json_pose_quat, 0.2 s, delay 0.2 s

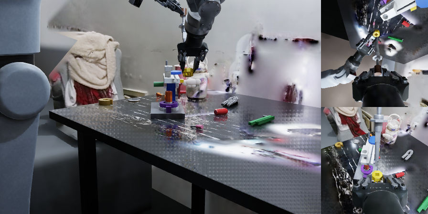R 510 -175 170, 36 57 -74, 86 -52 1, 33. L 546 -109 352, 6 -86 -50, 95 21 -25, 22. Camera -278 -1018 304, 61 76 -22, 78 -62 0
{"right": {"position": [0.510, -0.175, 0.170], "rotation": [0.171, -0.811, -0.461, -0.317], "gripper": 0.033}, "left": {"position": [0.546, -0.109, 0.352], "rotation": [0.312, 0.494, 0.711, -0.390], "gripper": 0.022}}

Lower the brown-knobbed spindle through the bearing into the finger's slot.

{"right": {"position": [0.496, -0.142, 0.171], "rotation": [0.195, -0.799, -0.429, -0.374], "gripper": 0.000}, "left": {"position": [0.535, -0.065, 0.357], "rotation": [0.302, 0.501, 0.731, -0.352], "gripper": 0.000}}
